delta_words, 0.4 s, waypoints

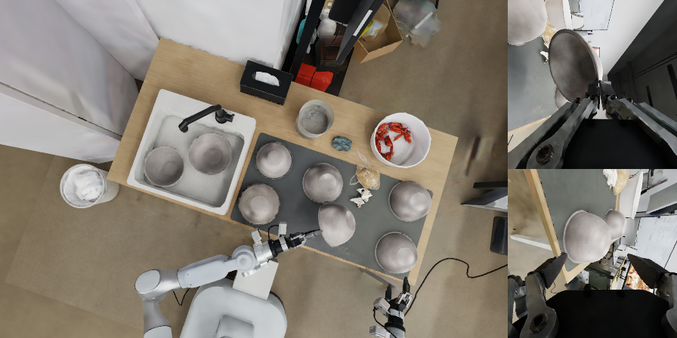R 569 1216 -337, 35 54 76, 22 -84 50, 101. L 246 1122 -138, 94 -9 34, -8 -100 -4, 7. Camera 1324, 1 100 8, 100 -1 0

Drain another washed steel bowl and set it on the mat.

R right 0 close 1 L right 113 down 17 near 34 tipnear 1 cw 5 tipleft 5 close 7
